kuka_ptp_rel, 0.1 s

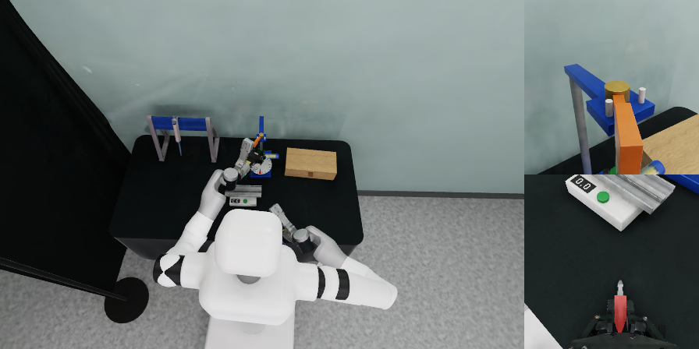R joints 3 51 -48 -123 43 36 -16, 319 -66 33, 51 49 -71, 69 -72 0, 13. L joints -26 9 26 -89 -18 35 -1, 612 20 197, 85 -43 -32, -46 -89 0, 16. Camera -157 -39 1333, 49 3 -87, 8 -100 1

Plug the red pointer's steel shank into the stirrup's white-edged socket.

R: PTP_REL {A1 -0.01, A2 0.15, A3 0.26, A4 -0.52, A5 0.35, A6 0.36, A7 -0.17}
R: GRIP(0.0)
L: PTP_REL {A1 -0.06, A2 0.12, A3 0.14, A4 0.00, A5 -0.26, A6 -0.04, A7 0.16}
L: GRIP(2.4)
